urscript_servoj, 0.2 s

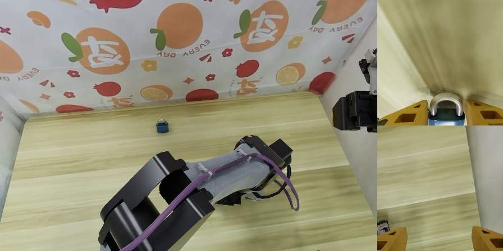R joints -21 75 84 -75 -5 -12, 265 -319 248, 41 -6 -91, -15 -99 0, 54. L joints -59 123 88 -61 -22 39, 244 -58 17, 27 28 -92, -96 20 -22, 28. Camera 1 39 695, 54 -6 -84, -11 -99 0
servoj([-0.3709, 1.3105, 1.4677, -1.3141, -0.0868, -0.2030]) # right
rq_move(108) # right
servoj([-1.0303, 2.1434, 1.5296, -1.0672, -0.3810, 0.6877]) # left
rq_move(177) # left

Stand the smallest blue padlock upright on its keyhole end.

rq_move(105) # right
servoj([-0.9583, 2.1374, 1.7179, -1.2847, -0.1951, 0.5306]) # left
rq_move(205) # left
